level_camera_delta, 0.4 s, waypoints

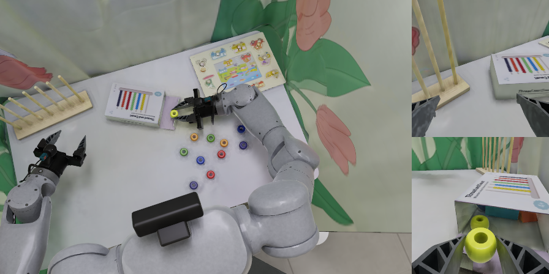R -104 1150 385, -96 27 -10, -10 1 100, 27. L -409 1048 276, 19 46 87, 98 0 -21, 78. Camera 1195, 0 97 25, 100 0 0

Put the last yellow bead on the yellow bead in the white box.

R448504495500500500489
